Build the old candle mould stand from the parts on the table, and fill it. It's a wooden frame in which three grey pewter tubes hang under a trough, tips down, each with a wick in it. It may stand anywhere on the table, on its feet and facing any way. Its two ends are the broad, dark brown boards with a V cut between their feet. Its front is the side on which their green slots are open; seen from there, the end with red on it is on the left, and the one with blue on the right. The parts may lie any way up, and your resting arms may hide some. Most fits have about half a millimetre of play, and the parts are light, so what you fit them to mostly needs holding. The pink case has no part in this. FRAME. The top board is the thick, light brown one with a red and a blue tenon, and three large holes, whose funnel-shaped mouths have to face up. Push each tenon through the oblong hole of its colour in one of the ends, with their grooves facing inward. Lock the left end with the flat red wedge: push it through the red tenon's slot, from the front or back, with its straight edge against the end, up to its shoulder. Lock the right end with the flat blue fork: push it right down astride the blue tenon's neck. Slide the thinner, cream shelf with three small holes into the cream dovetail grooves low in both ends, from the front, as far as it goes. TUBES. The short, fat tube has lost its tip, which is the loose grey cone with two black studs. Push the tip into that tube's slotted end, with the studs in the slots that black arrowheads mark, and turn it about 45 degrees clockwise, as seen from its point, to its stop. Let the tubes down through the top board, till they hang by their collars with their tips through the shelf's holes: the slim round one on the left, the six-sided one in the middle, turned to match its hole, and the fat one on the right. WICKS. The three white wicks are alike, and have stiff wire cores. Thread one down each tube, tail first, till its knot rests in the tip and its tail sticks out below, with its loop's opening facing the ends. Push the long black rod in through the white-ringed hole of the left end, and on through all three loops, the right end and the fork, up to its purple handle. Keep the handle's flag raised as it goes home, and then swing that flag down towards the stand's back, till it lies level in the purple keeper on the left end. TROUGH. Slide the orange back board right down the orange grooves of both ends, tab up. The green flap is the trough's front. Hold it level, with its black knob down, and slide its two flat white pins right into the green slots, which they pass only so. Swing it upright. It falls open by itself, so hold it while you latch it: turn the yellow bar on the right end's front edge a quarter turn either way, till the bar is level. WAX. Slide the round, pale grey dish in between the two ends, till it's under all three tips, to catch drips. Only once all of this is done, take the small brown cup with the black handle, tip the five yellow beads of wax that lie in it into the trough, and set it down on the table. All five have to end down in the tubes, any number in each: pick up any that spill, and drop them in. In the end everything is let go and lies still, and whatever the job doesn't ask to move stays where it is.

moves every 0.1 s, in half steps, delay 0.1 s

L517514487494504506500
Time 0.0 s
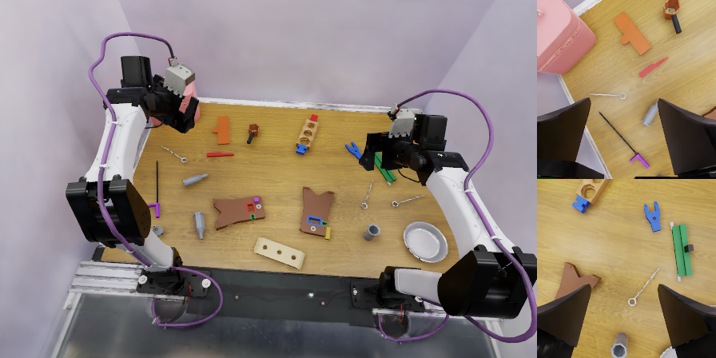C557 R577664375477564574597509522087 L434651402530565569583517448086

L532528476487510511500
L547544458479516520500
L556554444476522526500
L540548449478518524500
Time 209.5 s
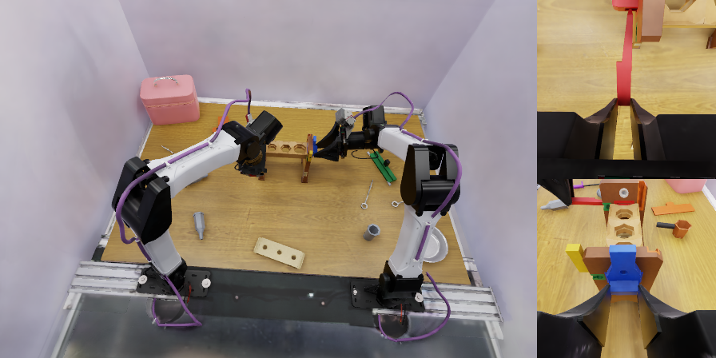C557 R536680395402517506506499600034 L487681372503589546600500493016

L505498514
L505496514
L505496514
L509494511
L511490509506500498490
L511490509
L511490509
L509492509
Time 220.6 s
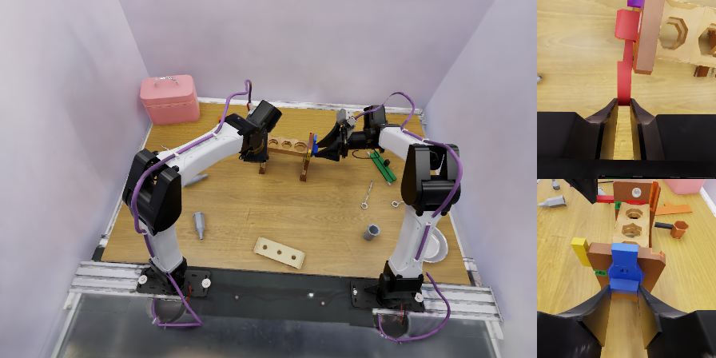C557 R537680395402517507506497600034 L489680384504584554600499495015

R496500500
R496500502
hold
hold
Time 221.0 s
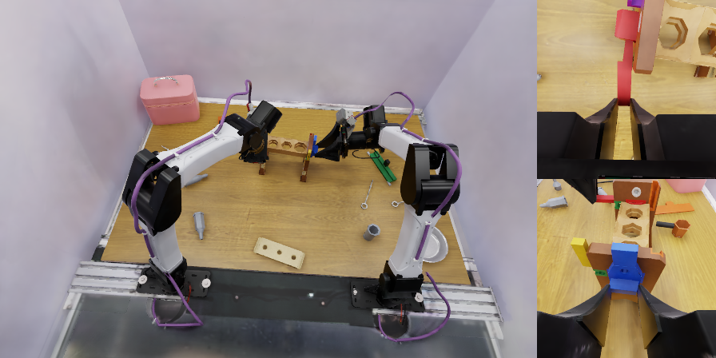C557 R537680395402518506506499600034 L489680384503584554600499495015

hold
hold
hold
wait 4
R498500500500500500518 L500502502500502500526
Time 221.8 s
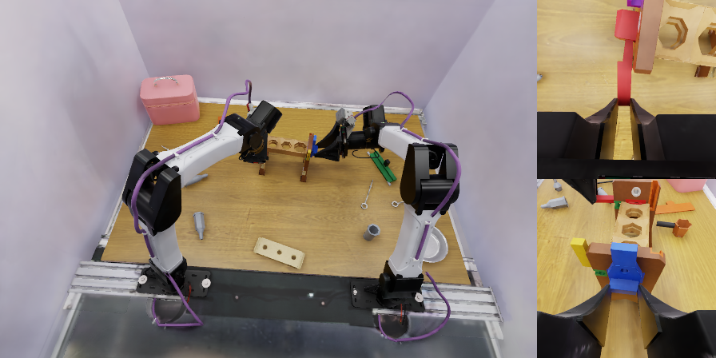C557 R537680395402518506506500600034 L488680384503584554600499495015

R498500500502500500518 L502502502500500500526
R500500500502500500518 L502502502500500500524
R506496506508502499500 L494500506
R515494509510504499500 L493498509504498504500
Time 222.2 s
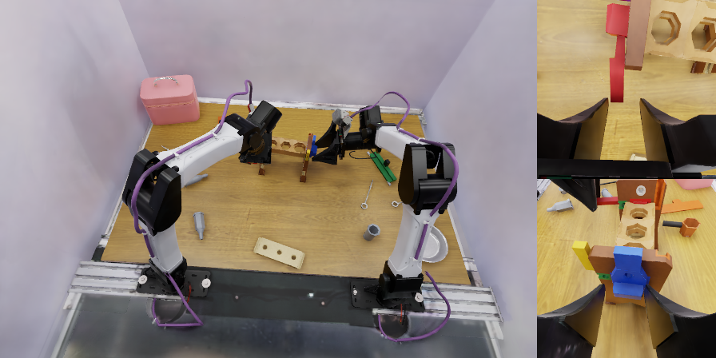C557 R535681394402518504505504600051 L490680383506585552600497493040

R515494509510504499500 L493498509504498504500
R513494507510502499500 L493498509504498504500
R510494505508502499500 L493498509504498504500
R508494505508502499500 L495498508504498504500
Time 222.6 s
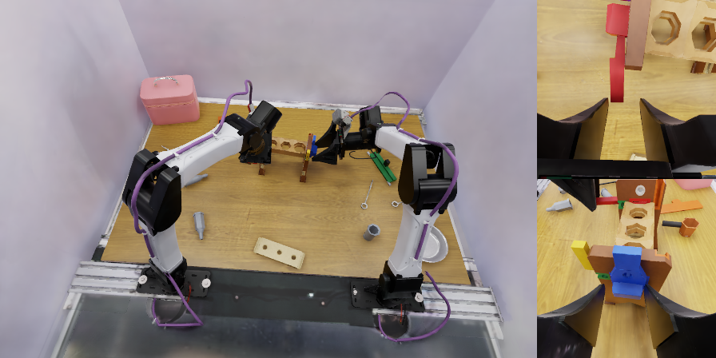C557 R535681394402518504505504600051 L490680383506585552600497493040

R506494504506502500500 L494500506
R504494502 L496500506
R502492500 L498498504
R502490500
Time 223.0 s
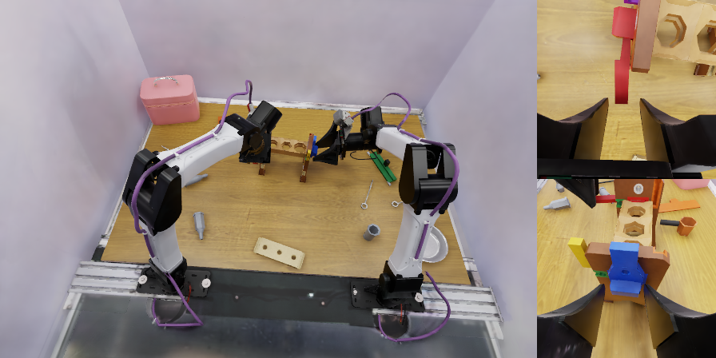C557 R536682394402517505506502600051 L489681384504585553600499494040

R500490500
R500492500
R500496500
hold
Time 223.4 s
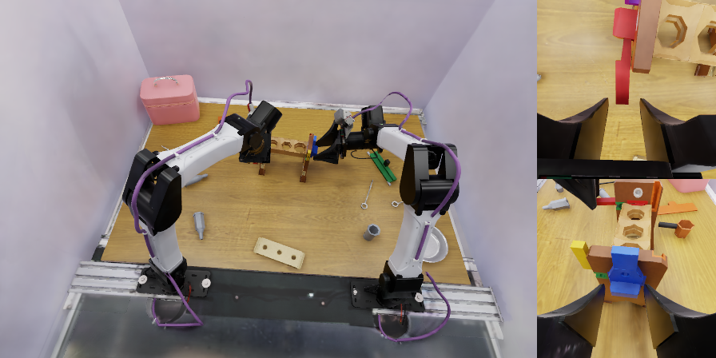C557 R536680394402517505506500600051 L489680384504585553600499494040

hold
hold
hold
R502502500498504500500 L499506492502504500500
R502502502500510500500 L495512486504510502500
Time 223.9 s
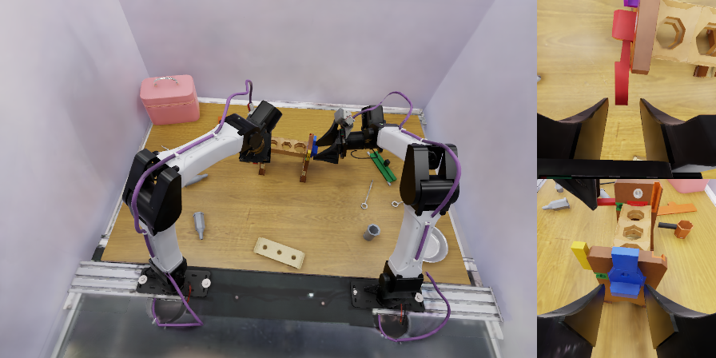C557 R536680394402517506506500600051 L489680384504584554600499494040

R504500502500514500500 L493514480506512502500
R505492510502514498500 L495500482510514499500
R503490516502514498500 L503480488514514495500
R503492518502514498500 L507474491516514493500
